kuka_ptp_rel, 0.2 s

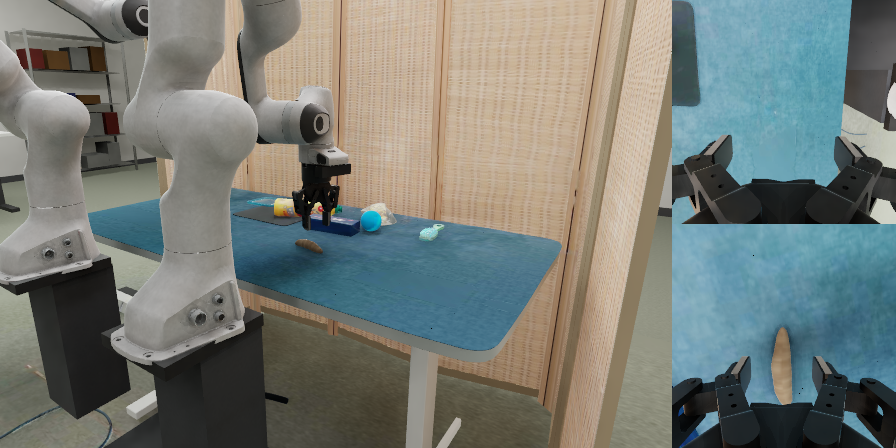R joints -1 6 10 -151 -2 157 70, 424 -177 81, 0 0 -100, -97 24 0, 53. L joints 0 -41 0 -152 -1 112 46, 332 252 322, 0 -2 -100, -100 -1 0, 85. Camera -459 -858 400, 79 55 -28, 58 -82 0

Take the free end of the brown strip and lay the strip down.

R: PTP_REL {A1 0.18, A2 2.89, A3 -0.38, A4 0.16, A5 -1.67, A6 2.66, A7 0.29}
R: GRIP(52.4)
